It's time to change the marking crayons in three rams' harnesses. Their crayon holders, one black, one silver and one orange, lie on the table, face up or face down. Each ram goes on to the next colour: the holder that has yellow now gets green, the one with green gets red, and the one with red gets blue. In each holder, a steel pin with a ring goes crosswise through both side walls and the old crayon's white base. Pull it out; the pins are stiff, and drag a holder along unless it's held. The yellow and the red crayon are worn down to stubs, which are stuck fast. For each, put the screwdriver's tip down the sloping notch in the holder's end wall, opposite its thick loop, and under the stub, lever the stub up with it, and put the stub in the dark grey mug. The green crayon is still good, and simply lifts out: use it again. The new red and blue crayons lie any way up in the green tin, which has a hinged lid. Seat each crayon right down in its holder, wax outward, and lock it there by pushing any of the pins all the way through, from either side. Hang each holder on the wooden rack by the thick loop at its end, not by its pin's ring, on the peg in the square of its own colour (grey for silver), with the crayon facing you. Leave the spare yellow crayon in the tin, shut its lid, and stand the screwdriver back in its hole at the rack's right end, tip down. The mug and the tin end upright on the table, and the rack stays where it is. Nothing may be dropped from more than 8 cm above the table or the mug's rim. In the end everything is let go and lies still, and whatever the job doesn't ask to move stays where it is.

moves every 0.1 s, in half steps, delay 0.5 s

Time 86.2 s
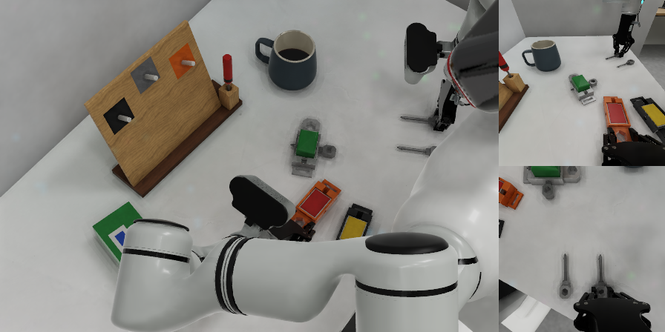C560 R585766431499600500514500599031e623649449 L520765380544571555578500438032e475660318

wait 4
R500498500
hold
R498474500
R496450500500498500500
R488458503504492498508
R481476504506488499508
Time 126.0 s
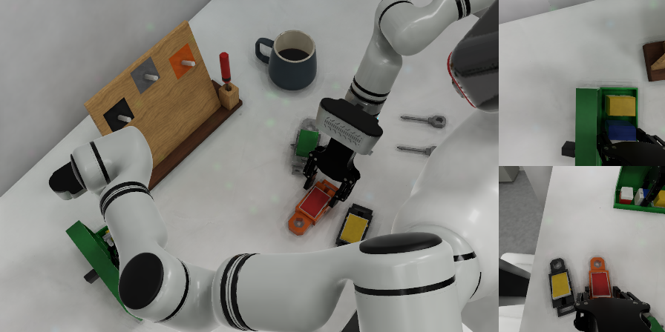C560 R528761390473591467422500562037e599672436 L455762362501600498577501564050e478667313

hold
hold
R500486500 L500478500
R500472500 L500456500
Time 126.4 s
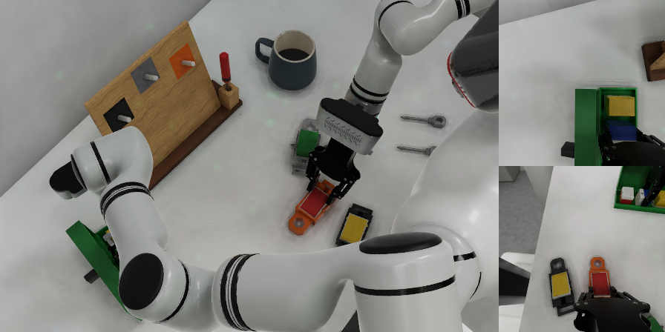C560 R528761390474591467421500562033e599672436 L455762362501600498577500564047e478667313

R497462506 L498444502
R499460508 L496444502
R497462528506500499490 L496466502
R494464550510500497490 L498488502
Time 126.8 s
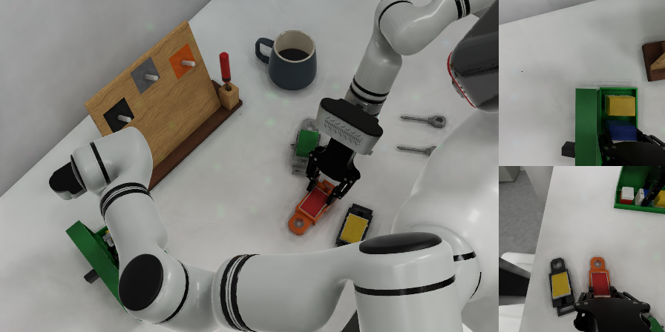C560 R529760390474591467422500562033e599671436 L455760362501600497577501564047e477666312

R491466563513502495490 L502496502
R493468566513502495490
R490468567512500497490
R495482544508500499490
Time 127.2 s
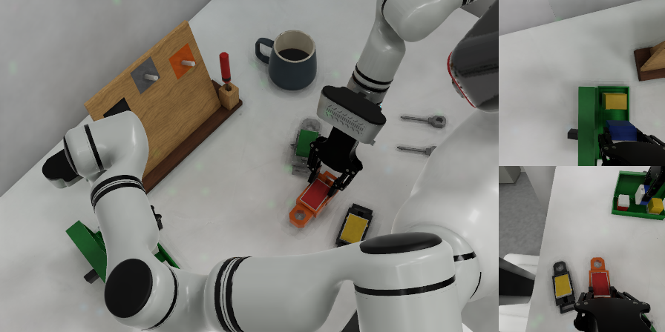C560 R528752392474591468422500562033e598667439 L454751362501600498577501564047e475663310

R495484544508502497490
R495478558511500495490
R488472573514500498490
R495482544508502499490
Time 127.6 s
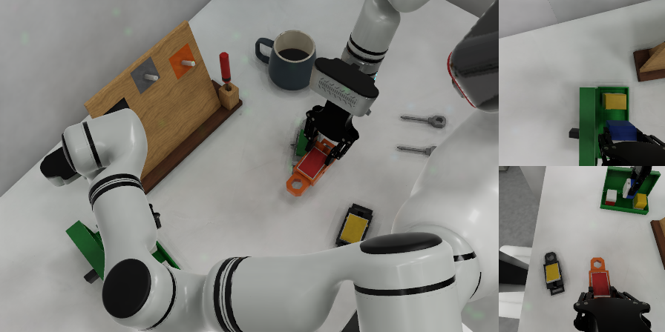C560 R526746405476594476422496562033e596661443 L455751362501600498577501564047e475662310

R495484544508502499490
R493482558511500495490
R490478573513502495490
R493486543508502499490
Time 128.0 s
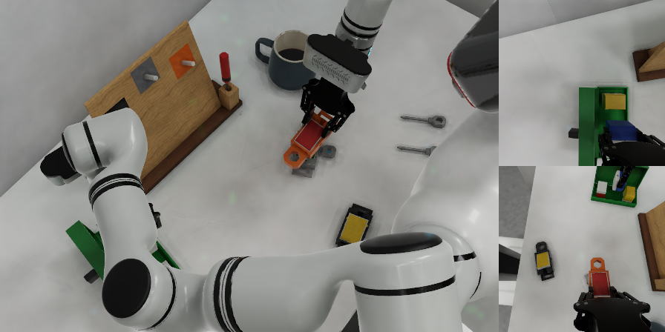C560 R525742416478596484422493562033e594656446 L455751362501600498577501564047e475662310

R495488546508500499490
R493486560510500497490
R489484575513502495490
R493490543508502497490
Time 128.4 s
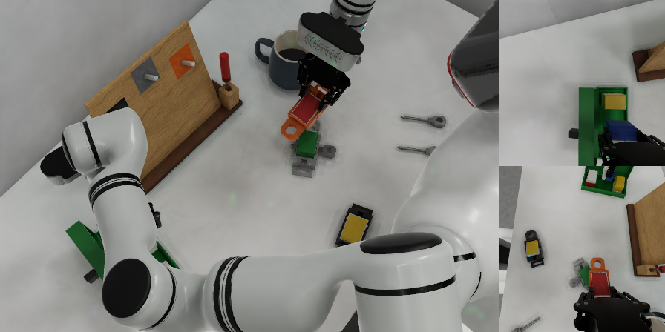C560 R524738427480598490422491562033e592651448 L455751362501600498577500564047e475662310

R493490543508502499490
R494492556510500497490
R495492562511502495490
R495494548508500497490
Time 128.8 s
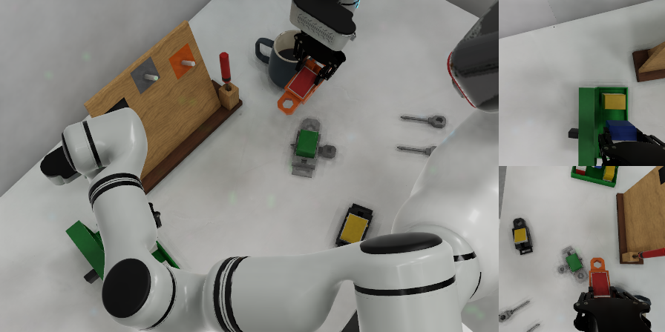C560 R522736439483598498422488562033e590648448 L455751362501600498577500564047e475662310

R497498524e494504495
R498498518502500498490
R498500520502500498490
R497500524504502498490
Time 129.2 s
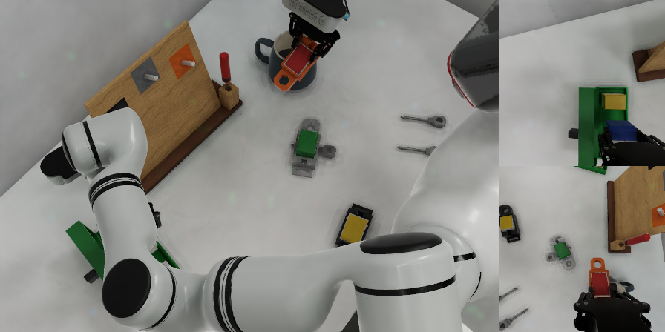C560 R521734448484599503423485562033e587646448 L455751362501600498577500564047e475662310

R496500518
R496500514504498500490
R499500512
R499500512502500498490
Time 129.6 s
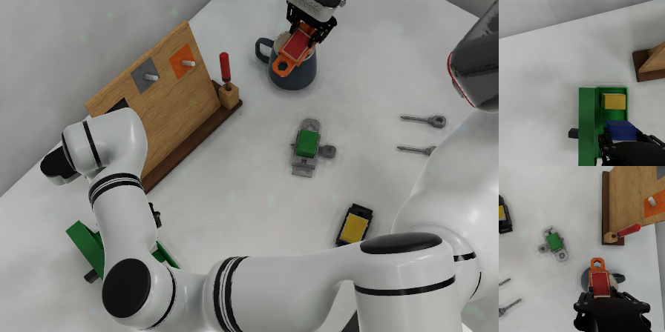C560 R521734455486599507423484561033e585645448 L455751362501600498577500564047e475662310

R498500514
R499500510502500498490
R499500506
hold
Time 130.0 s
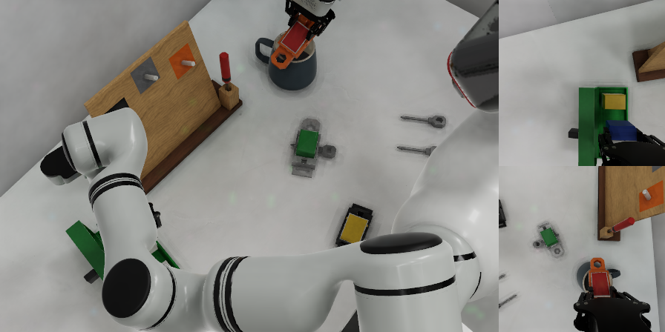C560 R520733458485599509422483561033e584645447 L455751362501600498577500564047e475662310

hold
hold
hold
R502516500
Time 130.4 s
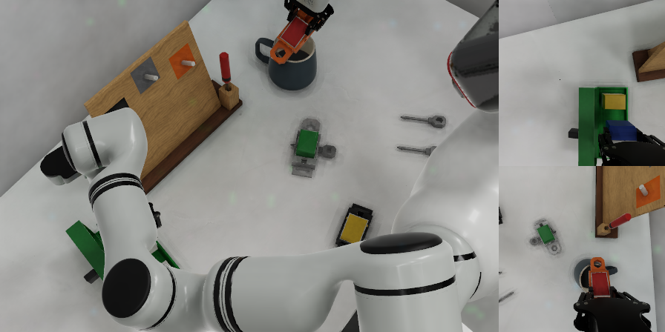C560 R520733460486599510423483562033e583644447 L455751362501600498577500564047e475662310

R500532500
R500538498
R501540492
R503538490
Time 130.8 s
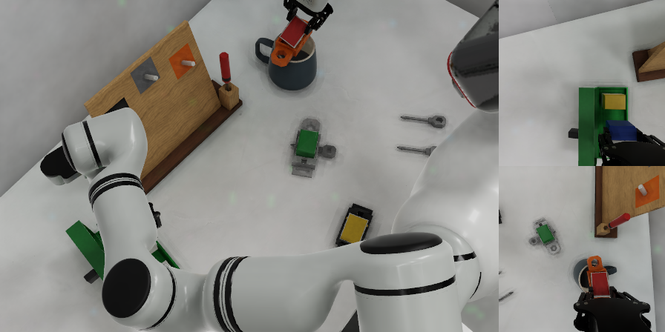C560 R519733460486599510423483561033e583644447 L455751362501600498577500564047e475662310

R507538489
R500500500500500500490
R500500500
R500508500
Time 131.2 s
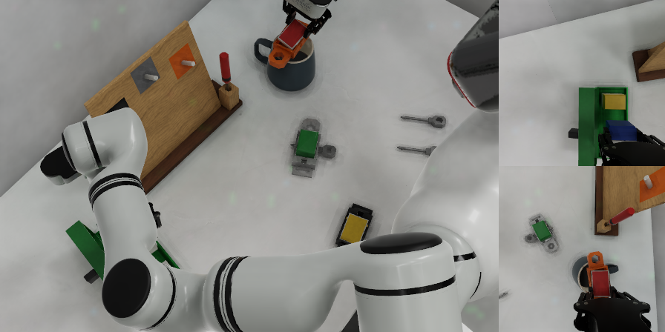C560 R519738462486598512423481561034e582646446 L455751362501600498577500564047e475662310

hold
hold
hold
R500498500494502495490
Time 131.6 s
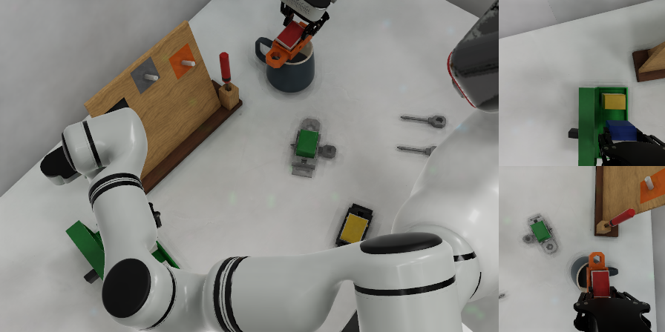C560 R518739461486598512423482561033e582647445 L455751362501600498577500564047e475662310

R500496500491502489490
R494494495489504487490
R493494493487504486490
R495494493487504488490
R497494490491506493490
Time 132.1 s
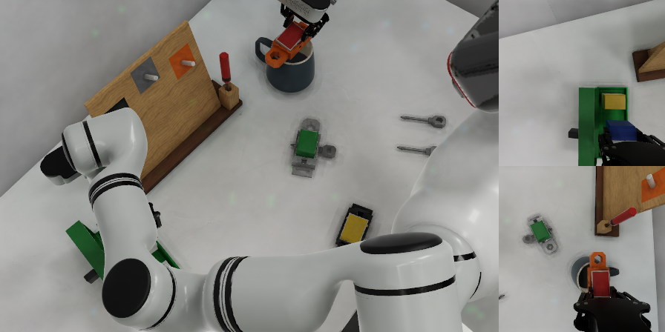C560 R519739462488599511422484561033e579646444 L455751362501600498577500564047e475662310

R498496486494506497490
R497498492e477492475
R498500496e484496482
R496500496e487496486
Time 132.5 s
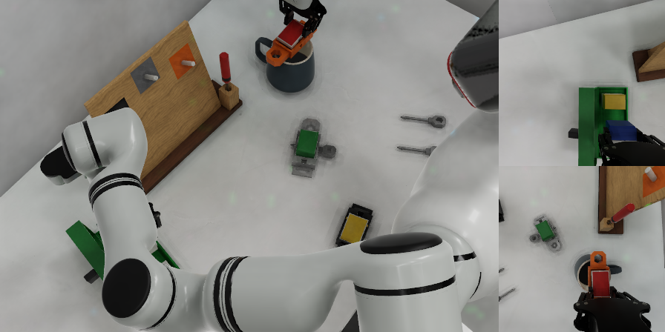C560 R519738463497600504422496562033e568644437 L455751362501600498577500564047e475662310

Re489498489
Re491498491
Re491498491
Re491498491
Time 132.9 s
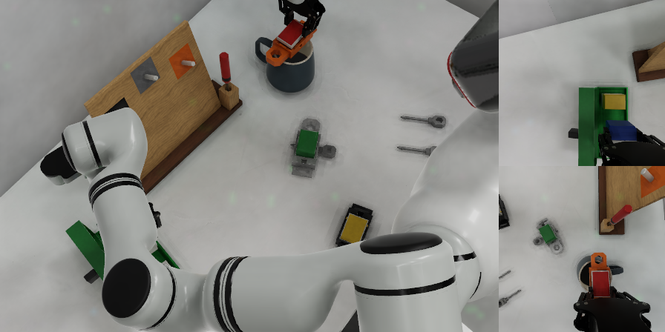C560 R519737462499600501424498564033e561642431 L455751362501600498577500564047e475662310

Re491498491
Re493498491
Re493498491
R500486500502500502490
R500472500504498504490
R513462506504498504490e571498564
R523460507
R535476496500500502490
R546492485496500502490
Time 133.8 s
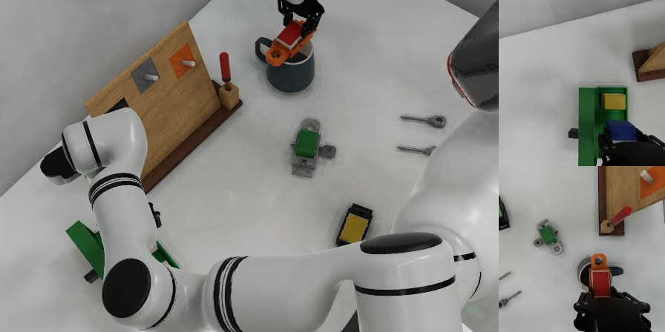C560 R517736460498600501424498565033e563641433 L455751362501600498577500564047e475662310

R560518483494500501490
R557532480494500503490
R561540479494500501490
R537524490
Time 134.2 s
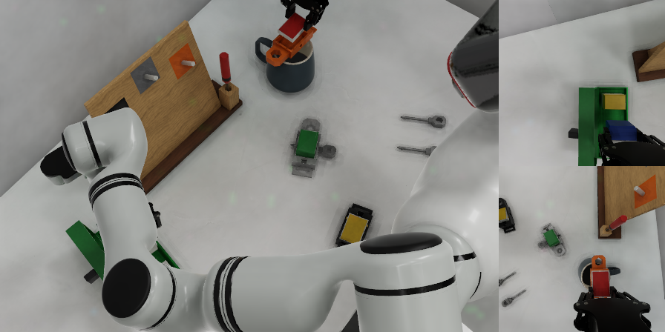C560 R520729459494600502424495564033e575642443 L455751362501600498577500564047e475662310

R533530492498500502490
R540544486496500502490
R552554482494502499490
R531534489
